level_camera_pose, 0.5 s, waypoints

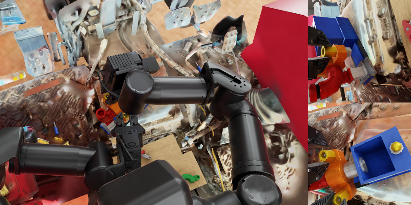R -163 918 472, -34 94 7, 38 21 -90, 30. L -96 938 404, -15 61 78, -99 -10 -12, 22. Camera 1167, 0 90 44, 100 0 0
R459730368466594507538521410030 L476735351485561578401490488022

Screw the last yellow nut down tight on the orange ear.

R460730368467594507590534472030 L476735351485561578401490488015
